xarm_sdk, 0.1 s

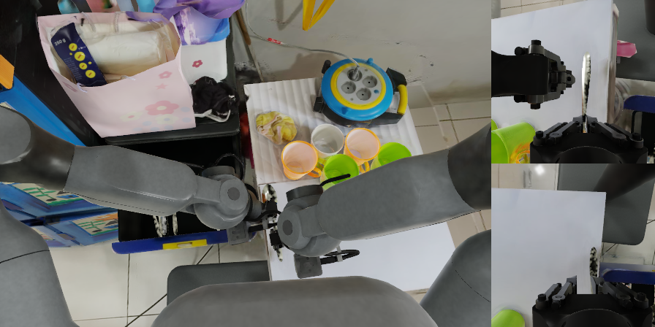R 249 -122 92, 10 0 -100, -12 99 -1, 24. L 306 -96 68, 5 -40 -91, -7 91 -40, 7. Camera 102 -17 976, 36 -2 -93, -6 -100 0
right.set_servo_cartesian([248.6, -121.8, 92.2, -179.2, 5.6, -173.2])
right.set_gripper_position(226)
left.set_servo_cartesian([306.2, -95.8, 68.1, -156.2, 0.9, -175.0])
left.set_gripper_position(66)

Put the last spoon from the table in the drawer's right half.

right.set_servo_cartesian([248.5, -130.9, 98.0, -180.0, 4.2, -174.3])
right.set_gripper_position(232)
left.set_servo_cartesian([306.0, -80.8, 67.3, -156.2, 0.9, -175.0])
left.set_gripper_position(0)
